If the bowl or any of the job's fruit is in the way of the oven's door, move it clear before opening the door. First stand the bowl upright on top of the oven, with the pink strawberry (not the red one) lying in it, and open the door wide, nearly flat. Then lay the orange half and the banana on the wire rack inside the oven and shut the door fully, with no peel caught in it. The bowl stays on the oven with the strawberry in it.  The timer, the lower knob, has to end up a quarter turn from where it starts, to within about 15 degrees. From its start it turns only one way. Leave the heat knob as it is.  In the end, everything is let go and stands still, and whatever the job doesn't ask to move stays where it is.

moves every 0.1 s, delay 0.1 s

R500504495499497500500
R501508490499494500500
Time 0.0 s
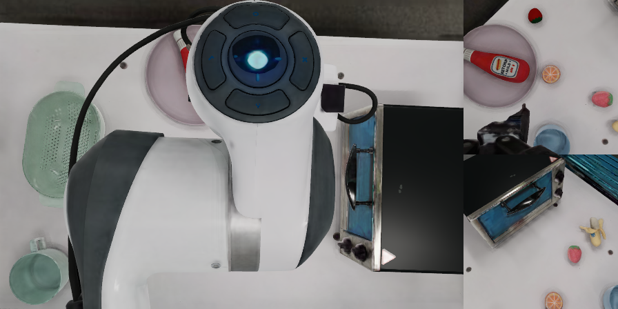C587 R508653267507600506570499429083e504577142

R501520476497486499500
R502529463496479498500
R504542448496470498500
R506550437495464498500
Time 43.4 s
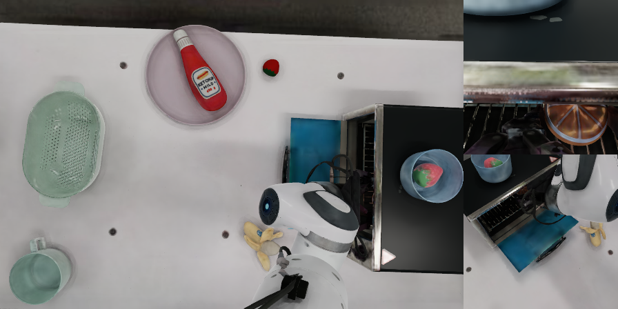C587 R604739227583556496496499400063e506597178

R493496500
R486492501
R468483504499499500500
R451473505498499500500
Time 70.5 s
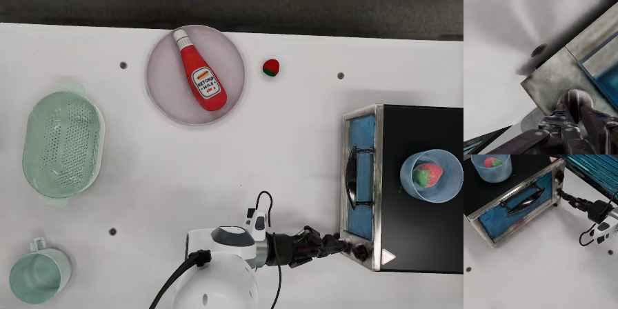C587 R577745197595531498523433571012e496603183

R502502504549518502490
R502502504549518502490
R502501504545517502490
R502501504541515503490
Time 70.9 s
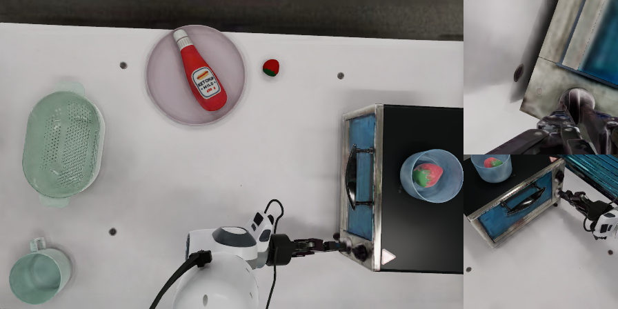C587 R577746197595530497530408526012e496603183

R501500504531511503490
R501500504523508503490
R501500504514505503490
R501499504508503503490
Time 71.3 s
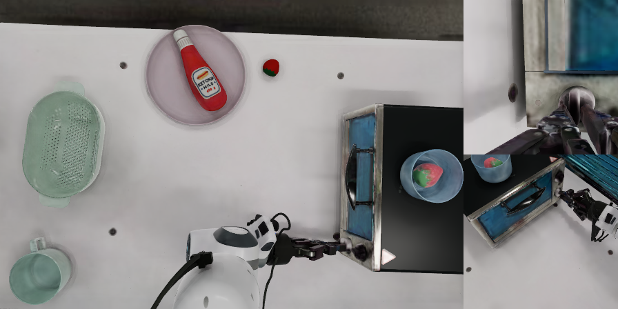C587 R577746197595531496530405494012e496602183

R501499504504501504490
R501499504503501504490
R501499504502501504490
R501499504502501503490
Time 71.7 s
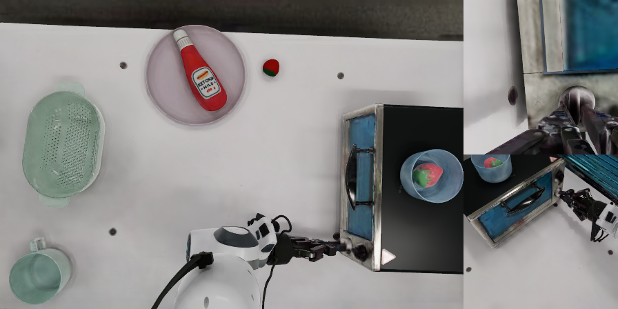C587 R577746197595531496530405490012e496602182

R501499504502500503490
R501499504502500503490
R501499504502500503490
R501499504502500503490
R501499504502500503490
R501499504502500503490
R501499504502500503490
R499499504502500503522
R497499504502500503522
R497499504502500503522
R498497504502500503515
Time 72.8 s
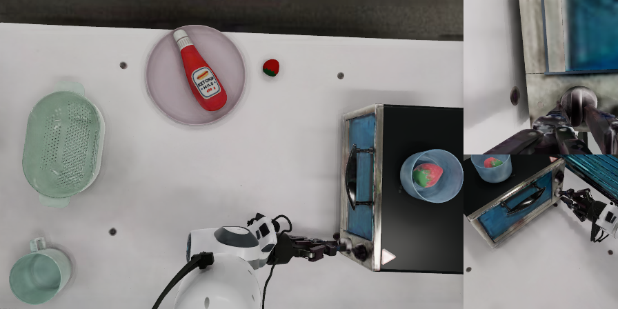C587 R577747197595532496532406490025e496602182

R489492503
R478488503
R462482503
R447476502
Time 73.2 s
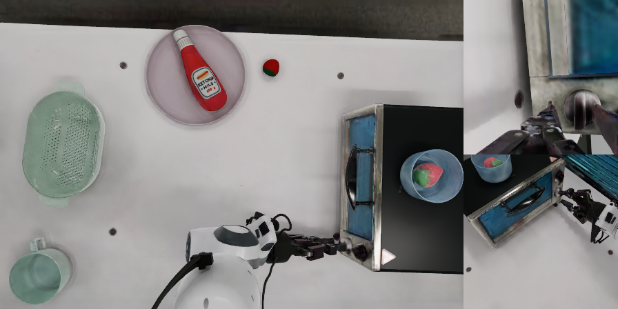C587 R575747199594533497533406489034e495602182

R449474499
R458473496
R475477491
R487481488497502500500
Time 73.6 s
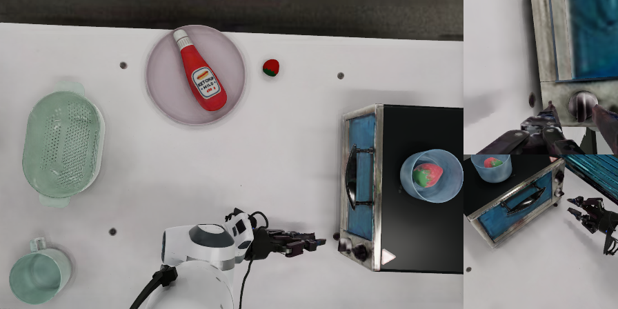C587 R563745202594534499534407487034e491599179

R494484486497503500500
R496486487497503500500
R496486488497502500500
R496487488497502500500
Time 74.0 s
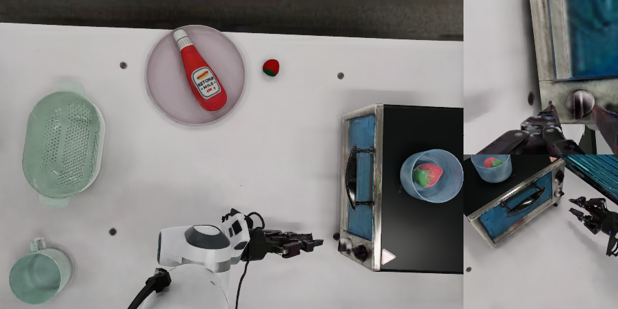C587 R561744201594534498534407487034e490598177

R495488491
R495490494
R496494498
R498497499
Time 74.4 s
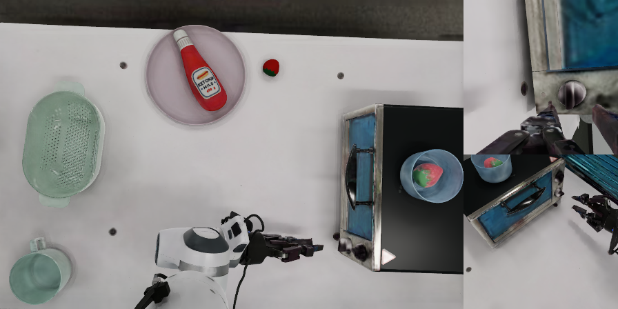C587 R561741199594534496533406489034e490596175

hold
R501502501
R501503501
R501503501
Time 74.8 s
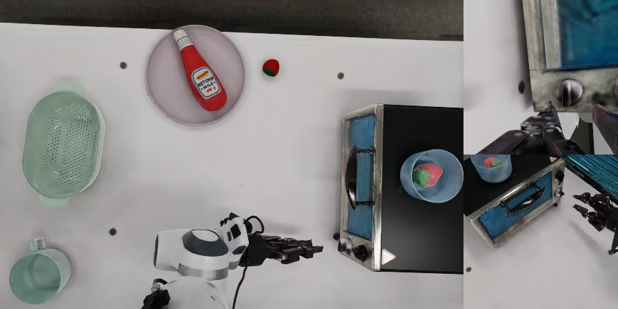C587 R560740198594534496534407489034e491595174

R501503501
R501503501
R501503501
R501503501
R501503501
R501503502
R501503502
R500502503
R500502503
R500501503
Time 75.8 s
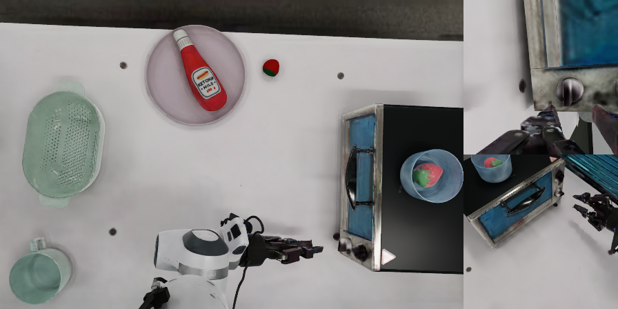C587 R560740198594534496534406489034e491595174

hold
hold
hold
hold
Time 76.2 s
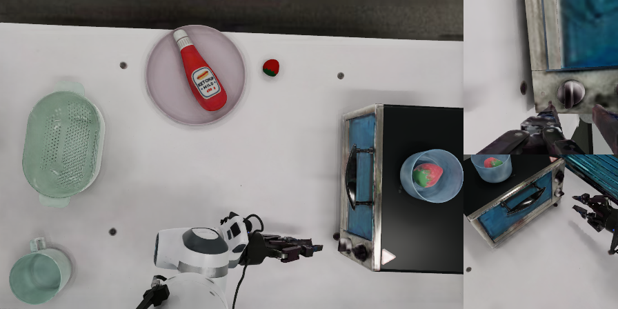C587 R560741199594534496534406489034e490596175

hold
hold
hold
hold
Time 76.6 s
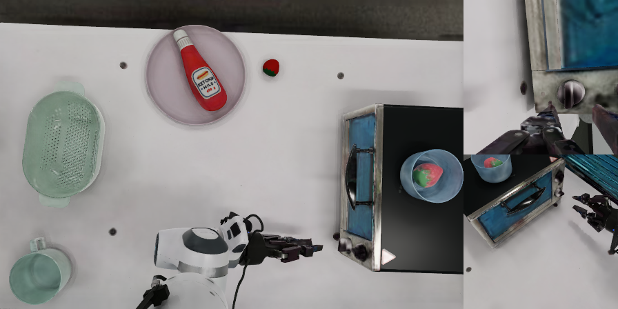C587 R560741199594534496534406489034e490596175

done
